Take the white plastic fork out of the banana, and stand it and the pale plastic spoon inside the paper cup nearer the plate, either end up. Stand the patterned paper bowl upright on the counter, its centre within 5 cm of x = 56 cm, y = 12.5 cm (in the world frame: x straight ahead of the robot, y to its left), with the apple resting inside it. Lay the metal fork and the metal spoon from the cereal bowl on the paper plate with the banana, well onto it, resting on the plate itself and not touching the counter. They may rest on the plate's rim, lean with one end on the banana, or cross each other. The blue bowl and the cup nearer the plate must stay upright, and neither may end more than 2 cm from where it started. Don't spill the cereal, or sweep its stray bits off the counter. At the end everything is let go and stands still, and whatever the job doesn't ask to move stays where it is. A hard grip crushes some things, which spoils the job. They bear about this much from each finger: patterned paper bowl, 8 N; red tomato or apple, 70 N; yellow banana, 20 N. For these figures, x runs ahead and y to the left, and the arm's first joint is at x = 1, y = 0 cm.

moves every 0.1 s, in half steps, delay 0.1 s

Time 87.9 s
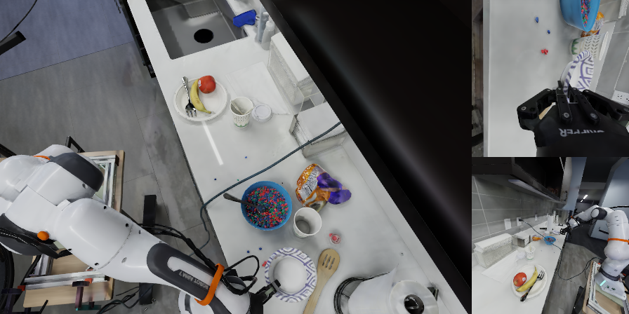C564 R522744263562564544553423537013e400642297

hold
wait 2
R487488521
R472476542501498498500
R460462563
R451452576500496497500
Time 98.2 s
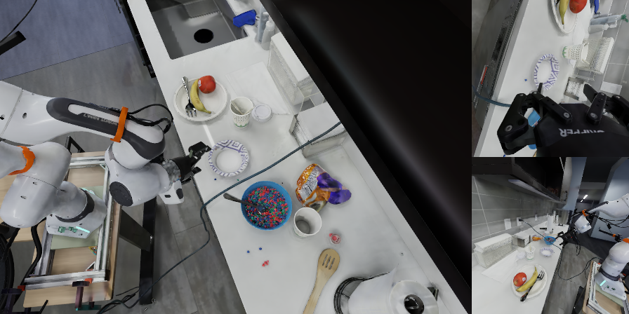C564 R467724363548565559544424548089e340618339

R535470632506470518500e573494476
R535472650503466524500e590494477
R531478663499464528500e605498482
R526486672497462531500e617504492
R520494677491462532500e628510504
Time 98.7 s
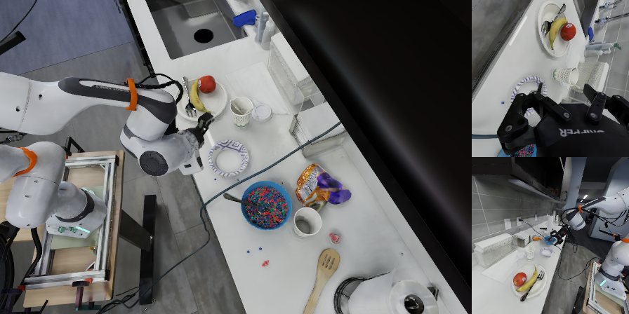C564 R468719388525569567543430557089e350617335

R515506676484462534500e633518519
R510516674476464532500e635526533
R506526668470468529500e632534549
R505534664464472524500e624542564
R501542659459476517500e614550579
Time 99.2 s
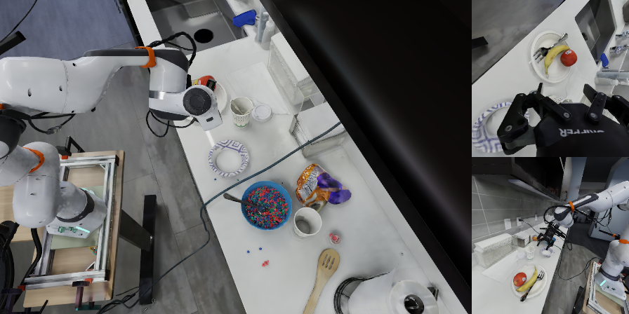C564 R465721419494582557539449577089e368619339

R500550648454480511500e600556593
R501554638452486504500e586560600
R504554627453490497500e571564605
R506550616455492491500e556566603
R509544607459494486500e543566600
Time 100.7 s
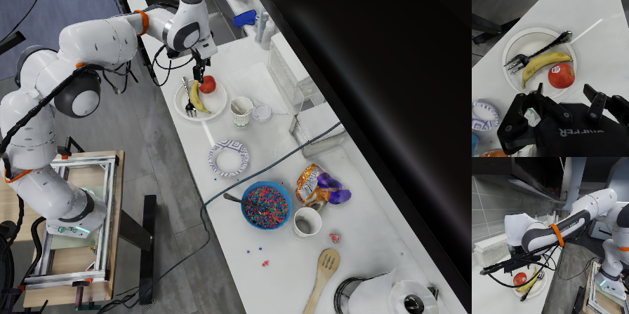C564 R461739461501600500528500596089e387639372

R498498512
R497500510
R496502507
R495502506
R495500503
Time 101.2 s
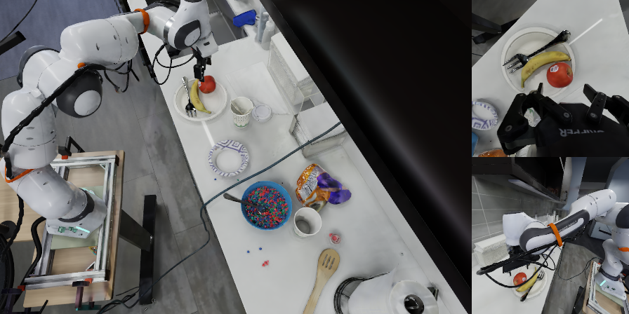C564 R462739462501600499527500596089e387640373

R496500502
R497498500
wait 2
R498518499
R503538497
R503560497
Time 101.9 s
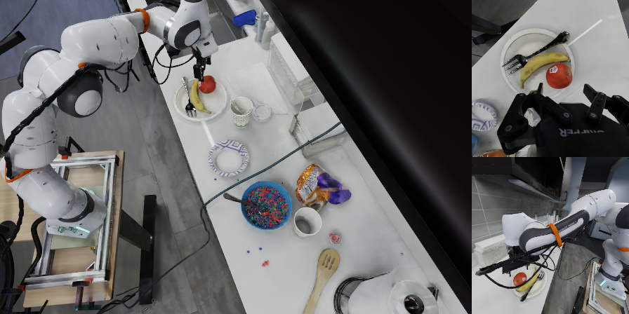C564 R461740462500600499527500596089e388641373

R504578498
R506580500
R506578500
R504562498
R503548500
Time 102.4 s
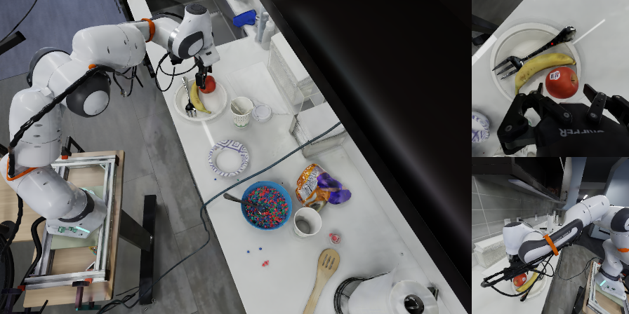C564 R462752462499600498528502596089e390645376

R501528498
R501514498
R501506498
hold
R503504497504498498460
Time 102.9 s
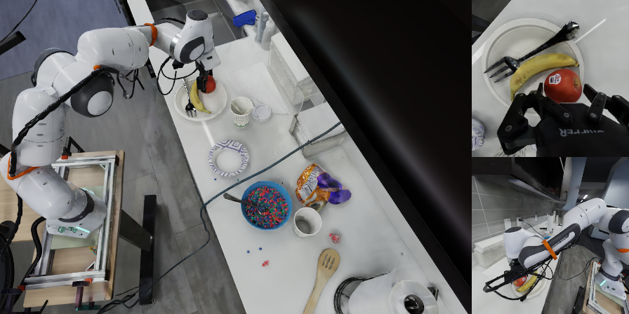C564 R462756462499600498528502596089e391646377

R500506494504500498460
R498504493503498500460
R497502495503498500460
R495502496500498500460
R495502496500498500460
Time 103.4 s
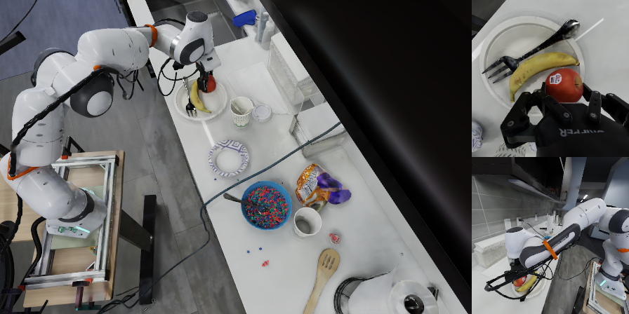C564 R462757463500600500528500596078e391646377

R495482496
R497464495
R495430496
R495398496
R495392493
R495396493
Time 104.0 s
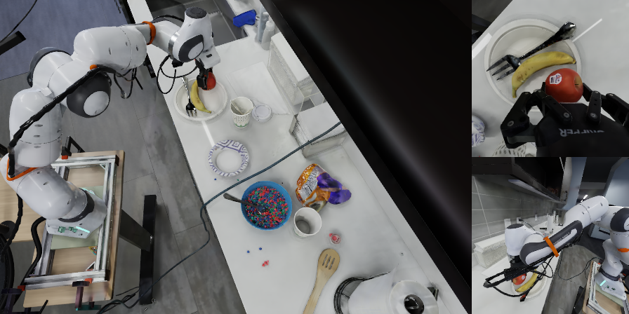C564 R462751463501600501527499596078e390644375

R497426495
R497456497
R498478499
R498486499
R502488501
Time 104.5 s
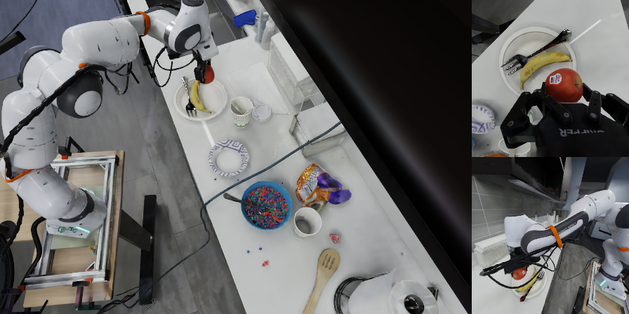C564 R462741462501600501527499596078e387640373

R505488504
R503492505
R502498504
R503504503
R502506501
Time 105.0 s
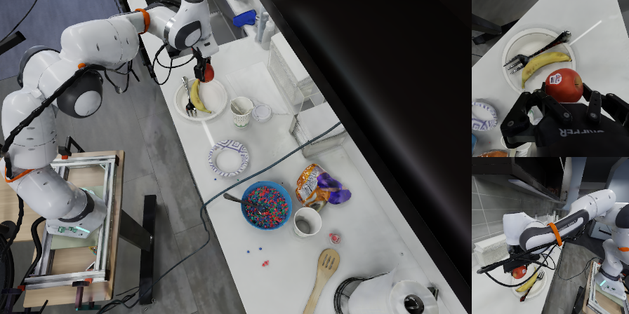C564 R462739462500600500527500596078e387640373

R502506501
R502504501
hold
hold
hold
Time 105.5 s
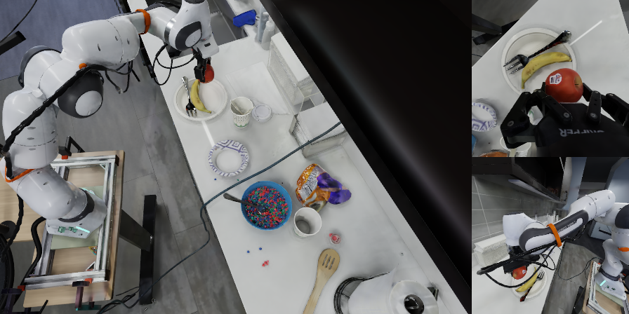C564 R462740462500600500527500596078e388640372

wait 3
R502500473
R503500444
R502502415
R497498395
R491494384
R484490405
R481490405
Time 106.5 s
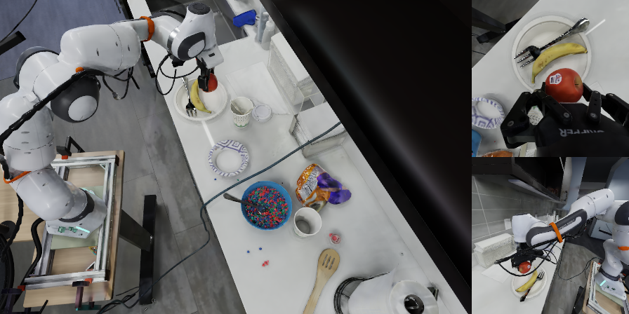C564 R465741450499600499527501596078e387637368

R481490402
R483494394
R484494410
R487494407
R488492406
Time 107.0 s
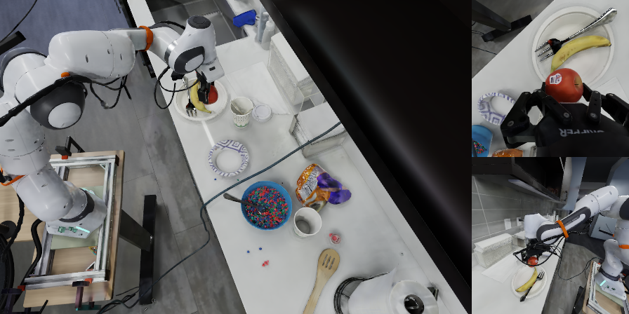C564 R466741434499600499527502596078e384631360

R493494397
R492494414
R496494412
R499494412
R504494403
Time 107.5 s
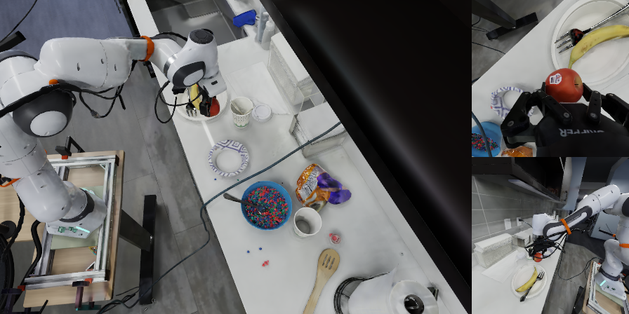C564 R468741420499600498527502596078e382627354

R499494421
R503492419
R509492418
R516494411
R510494427
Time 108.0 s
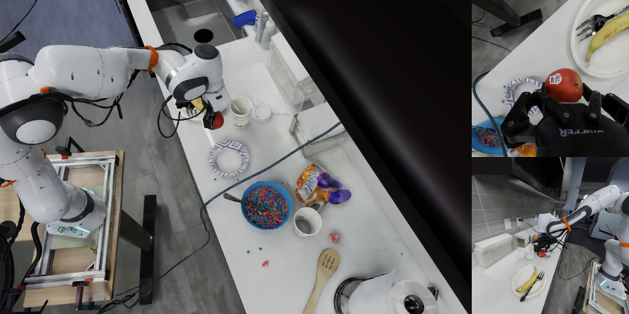C564 R472741405499600498527502596078e380625349

R514496425
R515496424
R522496416
R514494431
R516498429
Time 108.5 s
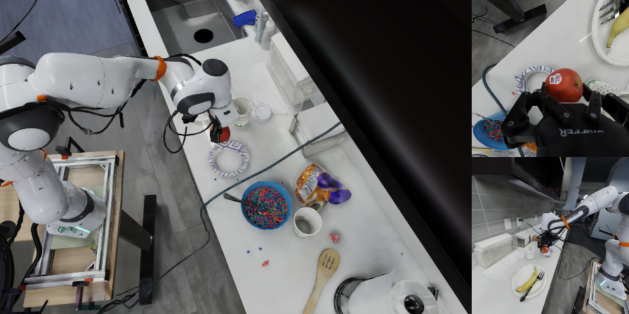C564 R479741391498600499527502596078e381624346

R518500429
R522502422
R519528432
R514554446
R503576471
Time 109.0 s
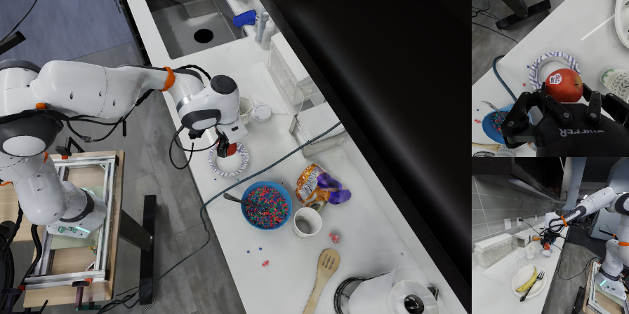C564 R484742378499600499527501596078e383625343

R498588487
R494576498
R496558499
R496532499
R494512500
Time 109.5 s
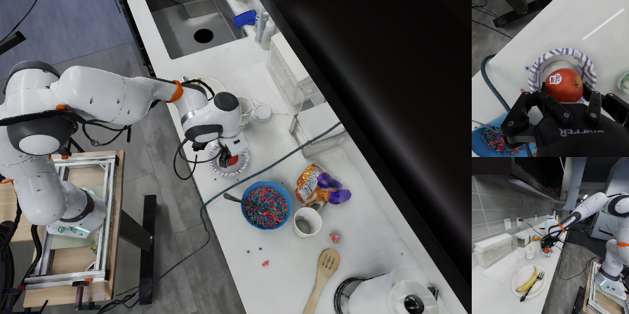C564 R485755375498600499527501596078e388628345

R494502500
R494498500
R494500500503500497514
R493502499503500497512
R492502501503500497512
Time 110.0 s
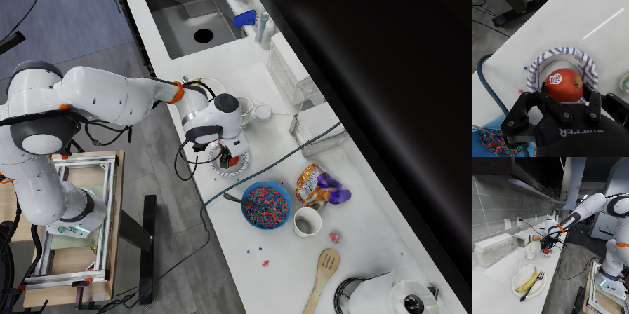C564 R485756375499600500527501596081e389628346

R491502498501500498505
R488478498
R487454497
R487412497
R485378495
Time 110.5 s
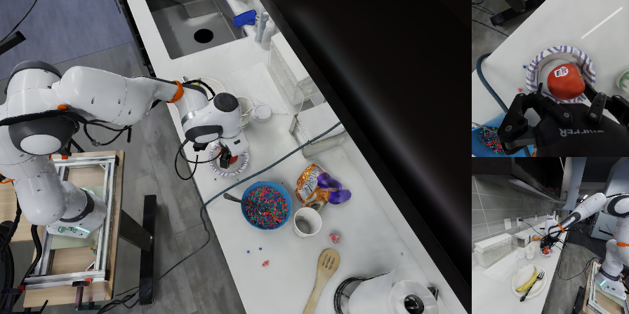C564 R486754376500600501528499596089e387627345

R485354493499500502460
R485348490497500500460
R483372486494500500460
R485398484494500500460
R486444483493502502466
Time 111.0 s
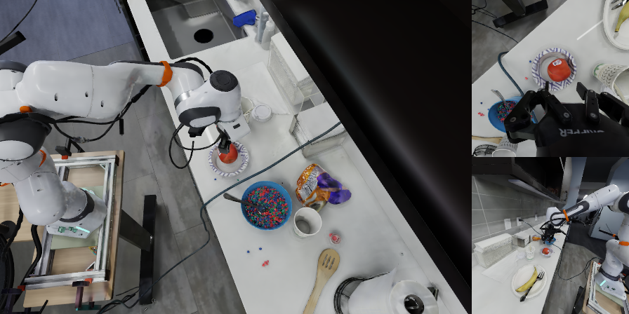C564 R486729377500600504526496596060e378622340

R490476484492502501476
R490498484492502501487
R492506485490504502500
R492506485492504501500
R492506485492504501500
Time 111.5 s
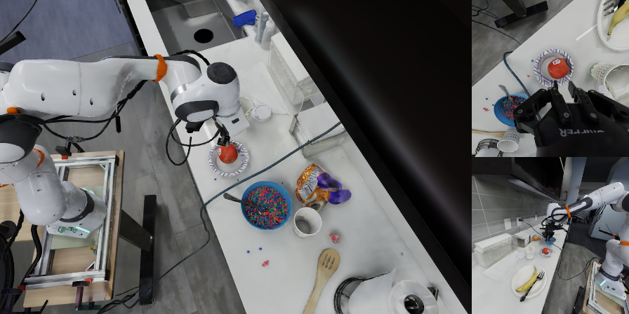C564 R485723377501600503526497597030e376621338

R493504489493504502500
R492504494
R495502496
hold
hold
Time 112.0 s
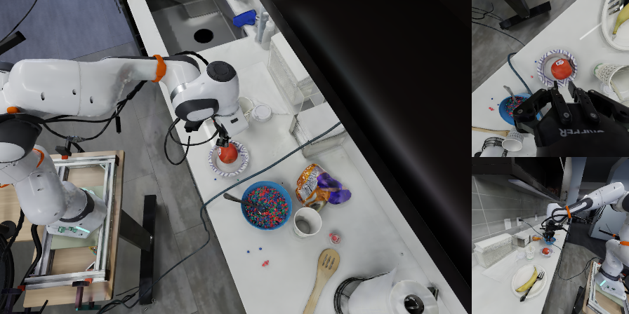C564 R484724375500600500527500596030e376621339

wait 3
R503504490e500500497
R514512456500498500500e505500491
R527522410e511502483
R537534361501494498500e516504475
R542544328501490498500e521504466
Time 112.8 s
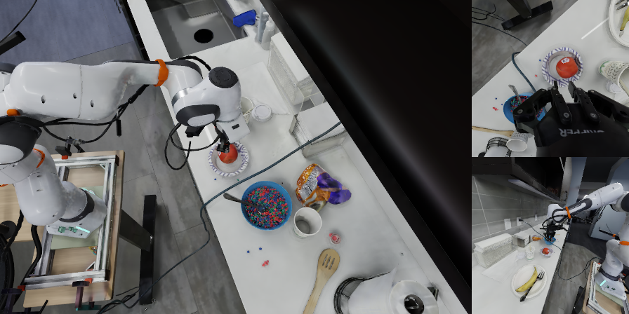C564 R486725368499600499529501596030e376621337

R538548314503488497500e521506463
R529546325504488495500e520506462
R520540354504488495500e516504466
R512528405504490495500e511504475
R511516457504492495500e506502487
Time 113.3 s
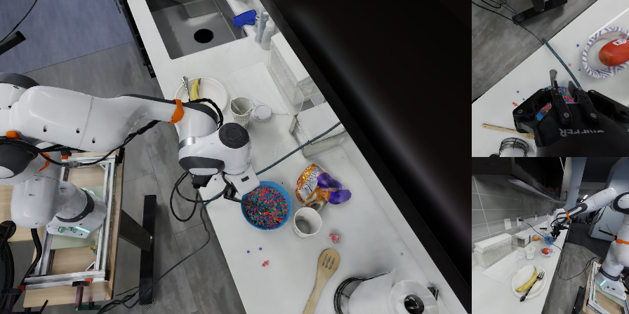C564 R490733333498600499527502596030e380622331

R511506493502492494500
R512502510502492494500
R511500512502492494500
R510502506502494494500
R512502502502494494500
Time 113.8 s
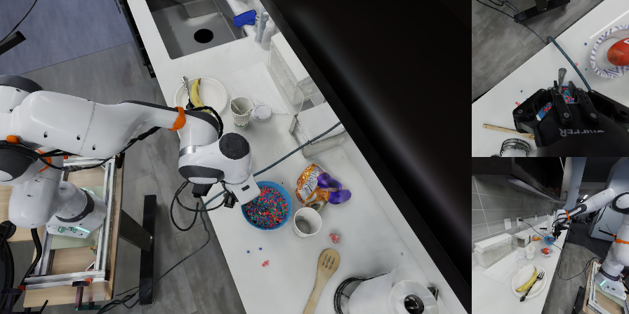C564 R490734330498600499525501597030e380622330

R508502499503496497500
R504500498
hold
hold
R500500506
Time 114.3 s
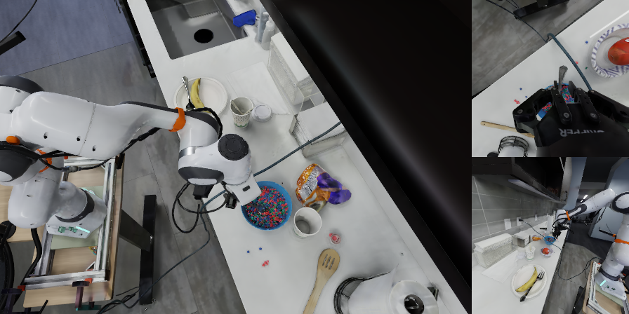C564 R491734329500600499523501597030e380622329

R500500506
R500500506
hold
hold
hold
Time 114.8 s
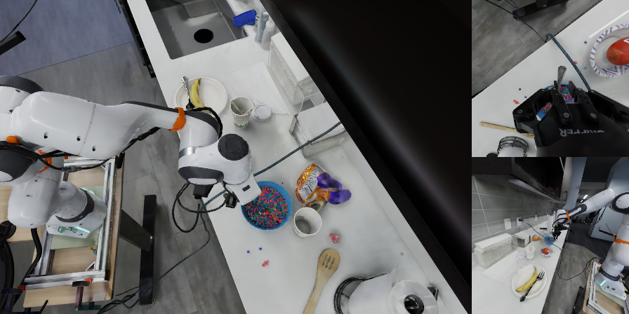C564 R491734330500600500523500597030e381622330

hold
R500520500
R500540500
R500550500
R498554499
R500548500
R500542500
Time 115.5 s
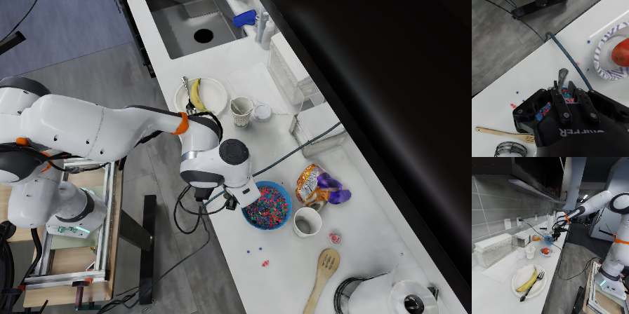C564 R491741330499600500523500597030e383624330

R500526500
R500512500
hold
hold
R500500500500498497470
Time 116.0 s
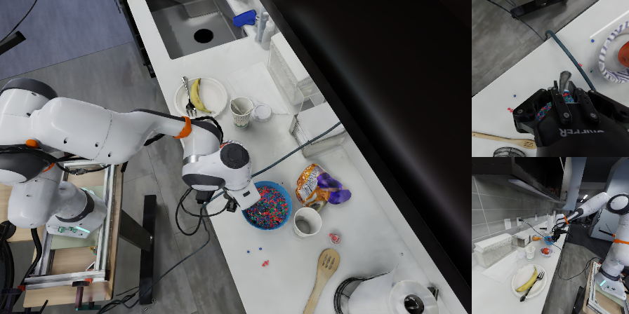C564 R491746330499600500523500597030e385625330

R500500500500498497470
R497502500500500500474
R494500500500500500484
R494500500500500500485
R494500500500500500485
R492486501
R492470501
R489454501
R485440503
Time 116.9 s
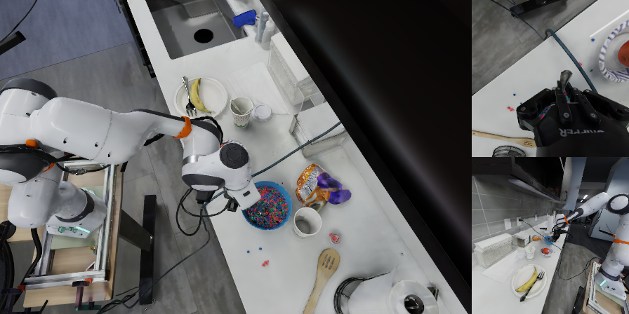C564 R492745330500600500523500597016e385624330

R475418505
R468400507
R465394507
R464394509
R472424505
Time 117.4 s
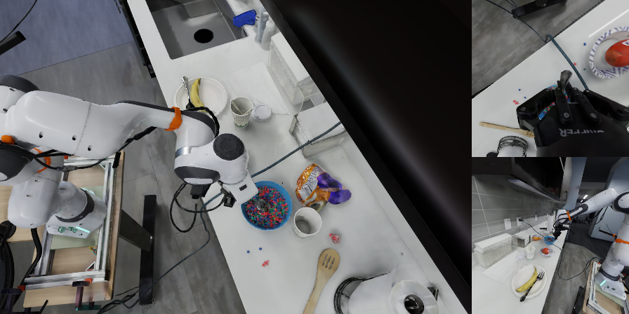C564 R489732330501600501522499597016e378621329

R480452504
R487478502
R490492502
R490494502
R490494502
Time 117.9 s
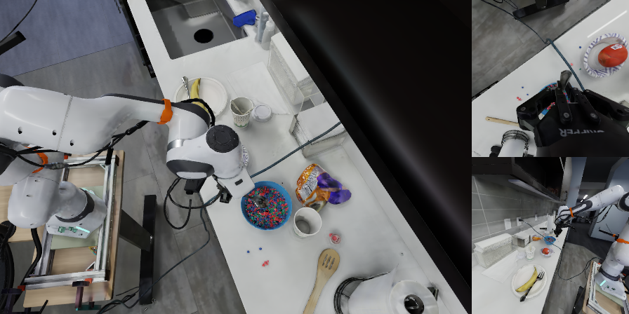C564 R487725331502600501522499598016e372620329

R493494502
R497492500
R500492500
R501492498
R501494498
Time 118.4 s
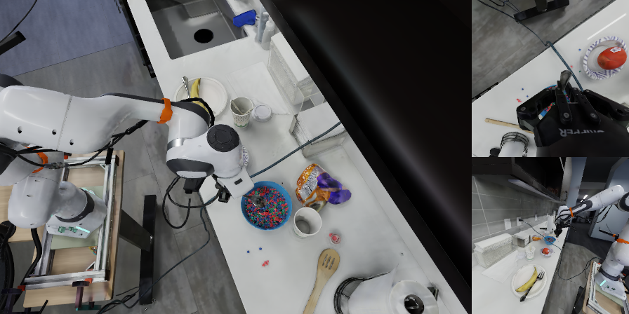C564 R486725331500600501522499598016e372620329

R501496498
hold
hold
hold
R501502496
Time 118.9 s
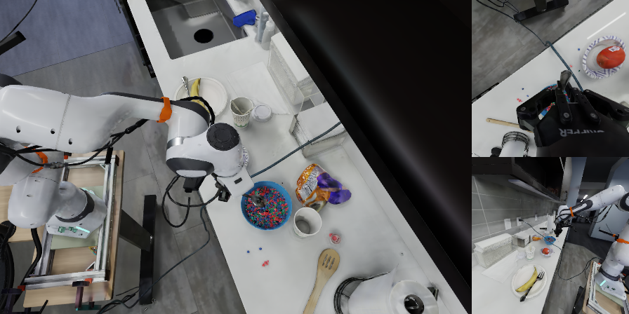C564 R486724331500600501523499597016e372620329

R501502496
R501502496
hold
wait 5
R497492519501490498490
R496482536501482496490
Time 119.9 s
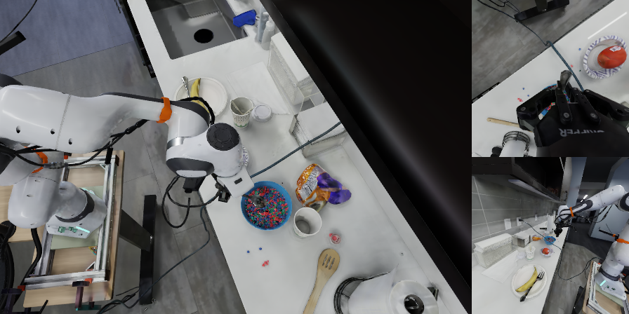C564 R486724331500600500523500597016e372619330

R492468559502468494490
R488456576503458490490
R487460565505462491490
R481458568505460491490
R477458570506458492490
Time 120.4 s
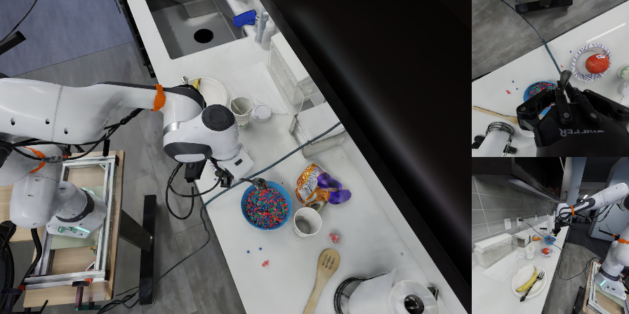C564 R486719342504600501506499600016e369619331

R476468559506464492490
R474466567508462494490
R473464574509458492490
R475470566508464494490
R473468572509460492490
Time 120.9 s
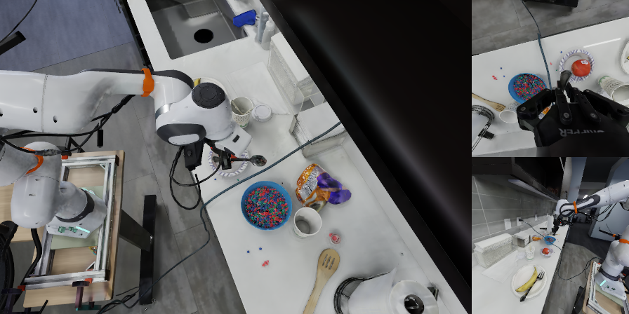C564 R485712353508600503484498599016e365618332

R472466579509456492490
R475474563508464494490
R474474570509460492490
R475476579509454492490
R479484561508464494490
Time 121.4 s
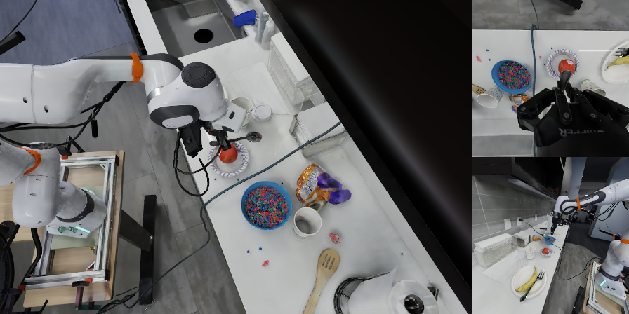C564 R483707366511599507462498592016e361617332

R480488567509462492490
R480490575509456489490
R481496587510450488490
R484500596512446486490
R484510596510444485490
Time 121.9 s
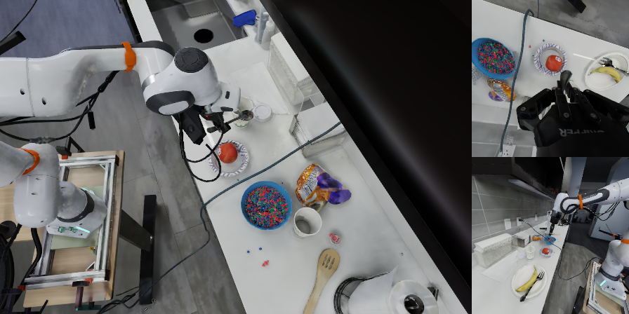C564 R479704379512599512439497579016e360617333

R485518595510444485490
R486530593510444485490
R489540593512446486490
R493552591512446486490
R496560588512446486490
